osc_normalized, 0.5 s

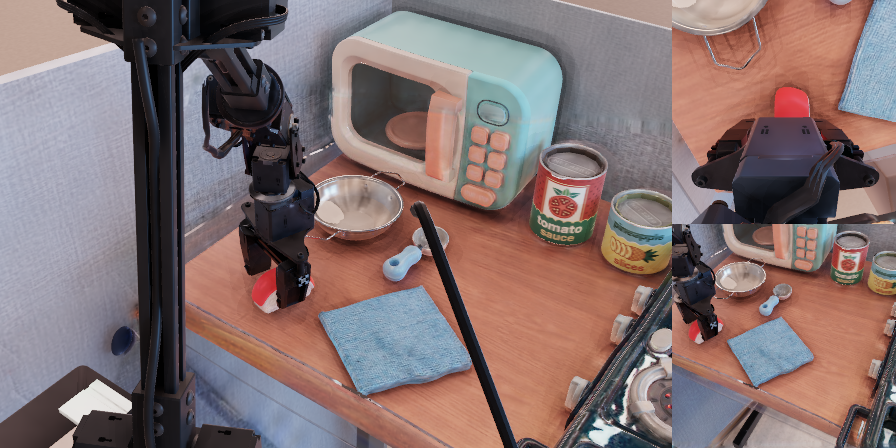R 246 142 25, -1 1 -100, -30 -95 -1, 48. Camera -189 -274 531, 63 50 -60, 62 -78 0

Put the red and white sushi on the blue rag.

[0.005, 0.004, 0.026, 0.007, -0.005, -0.004, 1.00]
